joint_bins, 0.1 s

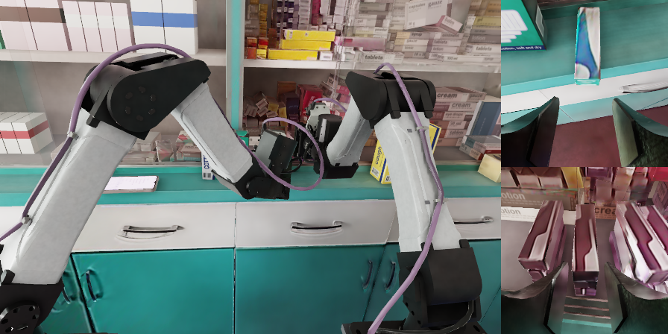R joints 4 134 69 64 -3 0, 604 -219 63, 99 12 -2, 12 -99 0, 39. L joints -52 127 71 30 -39 -17, 411 -91 22, 92 -15 -35, -17 -99 -1, 58. Camera -250 8 406, 89 -8 -44, -7 -100 3

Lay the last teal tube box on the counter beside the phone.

128 123 122 130 128 128 116 130 135 139 126 130 129 169
